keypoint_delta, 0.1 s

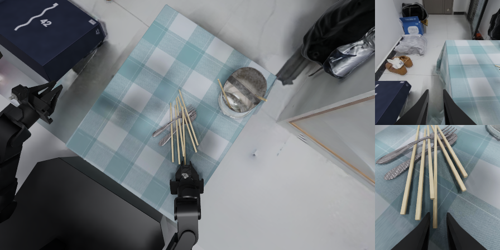R -2 923 -49, -2 64 76, 100 -1 3, 21. L -363 762 174, 51 36 78, 84 0 -55, 19. Camera 936, 0 100 9, 100 0 0

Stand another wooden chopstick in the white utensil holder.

R500500500521502501478502499 L500500500504500497496500502
